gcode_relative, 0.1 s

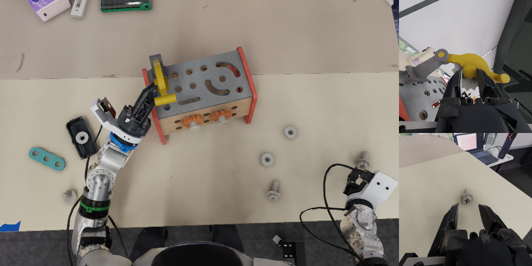R 204 -423 47, 72 -44 -53, -52 -85 0, 38. L 351 72 261, 71 -54 45, -61 -14 78, 26. Camera 103 -6 847, 26 -1 -97, -2 -100 1

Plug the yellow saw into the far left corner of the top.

T1 G91 G1 X0.0 Y0.0 Z0.0 A0.0 B0.0 C0.0 S39.0
T2 G91 G1 X0.3 Y0.0 Z-0.1 A0.0 B0.0 C0.0 S0.0
